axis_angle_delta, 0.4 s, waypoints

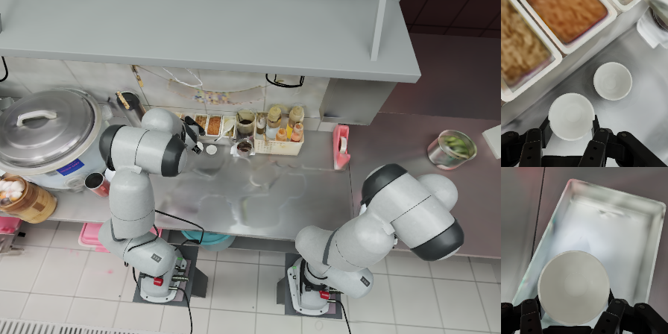R 235 -619 58, 42 0 -91, 1 -100 0, 67. L 560 266 39, 22 -19 -96, -64 -76 0, 51. Camera -151 -48 1221, 47 2 -88, 7 -100 2

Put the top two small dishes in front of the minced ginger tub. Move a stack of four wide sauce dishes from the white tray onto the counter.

right position: 0.0 0.1 1.1; rotation: -0.08 -0.10 0.99 0.5; gripper: 2.4
left position: 0.1 0.0 1.1; rotation: -0.09 -0.38 0.92 0.1; gripper: 1.1
